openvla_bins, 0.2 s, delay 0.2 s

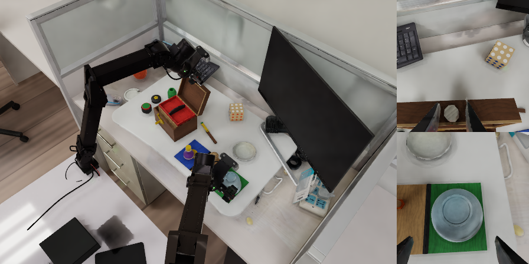R 89 177 1105, 47 12 87, 68 58 -45, 86. L -5 -217 1236, 50 17 85, 60 64 -48, 29. Camera 1063, 0 -61 -79

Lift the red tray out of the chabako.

128 128 128 128 128 128 255 101 152 125 121 135 127 89
